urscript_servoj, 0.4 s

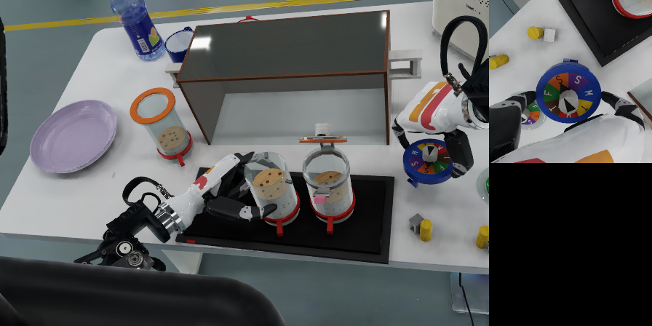R joints 80 -48 -17 78 -101 1 19, 441 -237 92, -2 -1 -100, 59 80 -1, 75, tips -7 83 204, -9 180 212, -16 119 145, -37 124 145, -55 128 144. L joints -11 7 -48 -81 90 7 -3, 383 -1 77, -2 -97 -24, 100 -2 0, 65, tips -16 102 185, -14 193 188, 1 134 131, 21 141 129, 39 150 128. Camera -16 -215 715, 54 32 -77, 21 -95 -25
servoj([1.3966, -0.8405, -0.2976, 1.3552, -1.7594, 0.0201, 0.3298]) # right
rq_move(73) # right
set_thumb([-0.007, 0.083, 0.204]) # right
set_index([-0.009, 0.180, 0.212]) # right
set_middle([-0.016, 0.119, 0.145]) # right
set_ring([-0.037, 0.124, 0.145]) # right
set_little([-0.055, 0.128, 0.144]) # right
servoj([-0.1886, 0.1175, -0.8390, -1.4201, 1.5765, 0.1292, -0.0512]) # left
rq_move(80) # left
set_thumb([-0.016, 0.102, 0.185]) # left
set_index([-0.014, 0.193, 0.188]) # left
set_middle([0.001, 0.134, 0.131]) # left
set_ring([0.021, 0.141, 0.129]) # left
set_little([0.039, 0.150, 0.128]) # left

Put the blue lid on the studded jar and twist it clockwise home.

servoj([1.6799, -0.8697, -0.2259, 1.4300, -1.7356, 0.2419, 0.5205]) # right
rq_move(186) # right
rq_move(202) # left
